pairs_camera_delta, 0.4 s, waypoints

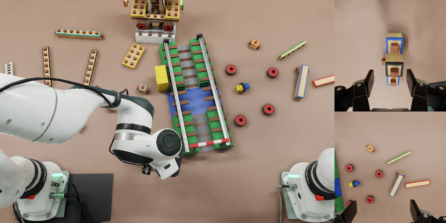R 552 -396 763, 1 38 92, 99 -12 4, 88. L -80 176 948, -24 28 93, -22 92 -33, 55. Camera 1035, -1 -35 -94

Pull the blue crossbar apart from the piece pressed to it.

L: position x=-4 y=+15 z=+18 rotation rx=-0.3 ry=+0.0 rz=+0.0 grip=+1
